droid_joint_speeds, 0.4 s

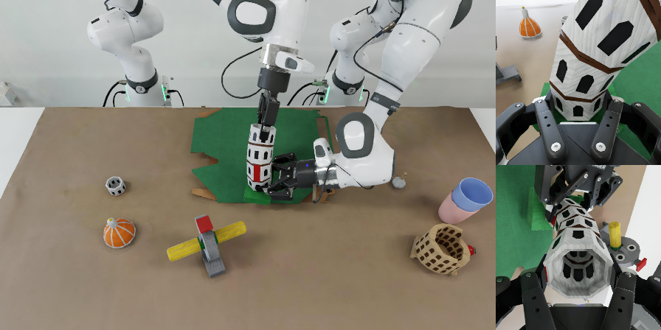R joints 30 8 23 -107 -45 119 -16, 484 28 229, 57 -19 -80, 82 6 57, 63. L joints 21 32 -48 -112 -56 127 122, 541 29 103, -17 -89 -43, -98 18 0, 64. Camera 1045 -31 878, -58 3 -81, 2 100 2

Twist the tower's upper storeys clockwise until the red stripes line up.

[0.04, 0.07, -0.01, 0.12, 0.03, -0.13, 1.25, 0.74, 0.01, 0.01, -0.01, 0.00, 0.01, 0.00, 0.00, 0.73]
